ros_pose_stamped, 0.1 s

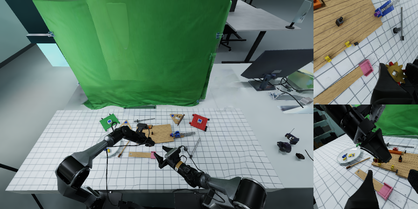R 223 -46 157, 65 71 -26, 67 -70 -24, 63. L 282 14 141, 8 -62 -78, -45 -72 53, 38. Camera -58 -43 899, 65 2 -76, 2 -100 -1
right_pose: {position: {x: 0.2235, y: -0.0456, z: 0.1573}, orientation: {x: -0.762, y: -0.226, z: -0.522, w: 0.311}}
right_gripper: {position: 0.0632}
left_pose: {position: {x: 0.2822, y: 0.0135, z: 0.1408}, orientation: {x: 0.920, y: -0.207, z: 0.116, w: 0.313}}
left_gripper: {position: 0.0381}

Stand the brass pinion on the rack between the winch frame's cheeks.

right_pose: {position: {x: 0.2234, y: -0.0455, z: 0.1575}, orientation: {x: -0.761, y: -0.226, z: -0.522, w: 0.311}}
right_gripper: {position: 0.0630}
left_pose: {position: {x: 0.2691, y: 0.0019, z: 0.1490}, orientation: {x: 0.911, y: -0.225, z: 0.099, w: 0.330}}
left_gripper: {position: 0.0000}
